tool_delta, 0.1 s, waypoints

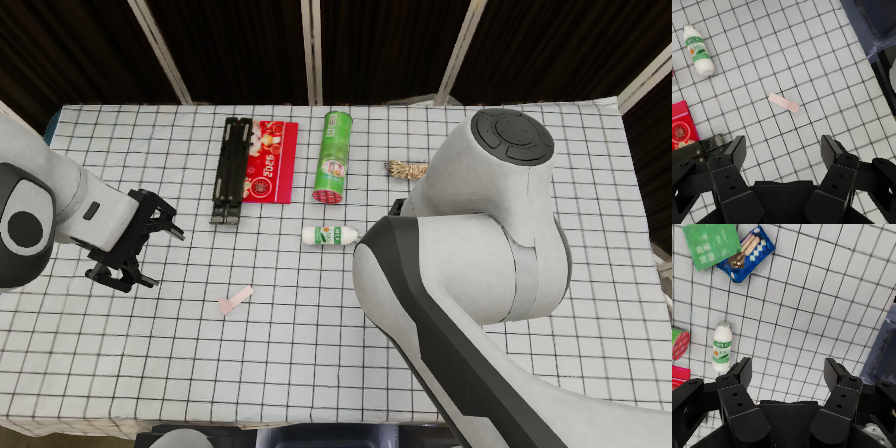R 97 610 165, -14 99 -7, 21 -4 -98, 67. L -262 607 176, 28 96 -10, -40 2 -92, 69. Camera 844, 0 94 35, 100 0 0

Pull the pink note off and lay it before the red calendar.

R466491535498494492501 L497499525500509510501
